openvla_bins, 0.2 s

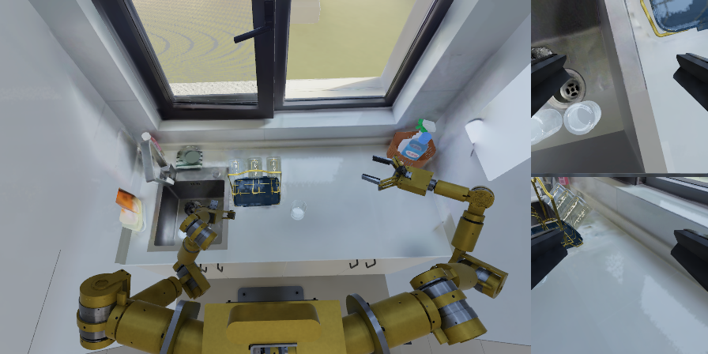R 403 -42 1076, -77 -30 56, 56 -75 37, 87. L -197 148 1207, 11 1 99, 98 17 -11, 89. Camera 1189, -2 -45 -89

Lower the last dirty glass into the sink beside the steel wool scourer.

128 128 128 128 128 128 247 168 128 120 132 132 133 254
